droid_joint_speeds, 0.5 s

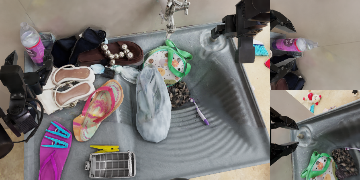R joints 68 -132 -44 -67 43 -40 24, 579 -426 81, 37 -10 -92, 17 98 -4, 43. L joints 84 126 38 -106 77 -36 56, 591 257 142, 98 -1 -21, -4 -99 -14, 88. Camera 155 -17 769, 36 -6 -93, -18 -98 0

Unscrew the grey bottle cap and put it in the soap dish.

[-0.10, 0.08, 0.00, -0.13, -0.02, -0.03, 0.09, 0.57, -0.02, -0.03, -0.01, -0.04, -0.02, 0.01, 0.01, 0.15]
